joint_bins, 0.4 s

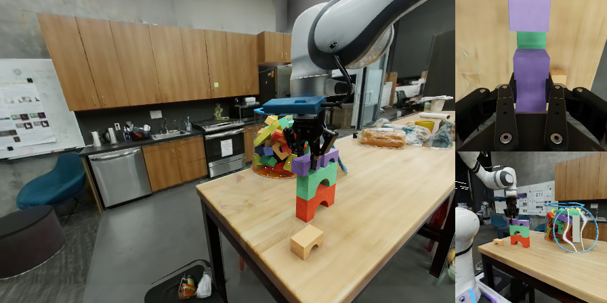R joints 0 -24 11 -141 4 119 98, 412 85 178, 0 -1 -100, -100 0 0, 35. Camera 149 499 364, 81 -51 -29, -55 -83 -9

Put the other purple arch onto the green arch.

123 127 126 127 127 128 122 0
